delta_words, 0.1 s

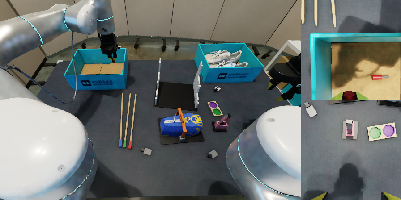R 529 443 380, 0 100 0, -1 0 100, 61. L -234 547 750, 0 100 0, -100 0 -2, 13. Camera 736, 0 79 61, 100 0 0

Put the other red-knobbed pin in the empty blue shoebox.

R right 0 tipaway 0 open 1 L left 46 down 21 away 56 ccw 1 close 13
